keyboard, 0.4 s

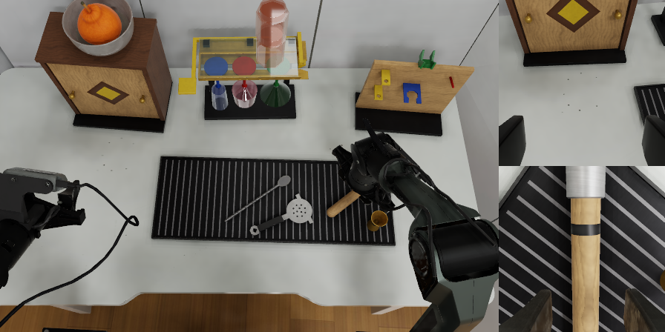R 236 925 340, 11 99 8, 60 0 -80, 42. L -340 743 278, 11 57 81, 99 1 -14, 69. Camera 1001, 0 92 39, 100 0 0

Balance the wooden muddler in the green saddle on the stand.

R> d2 f33 w2 x1
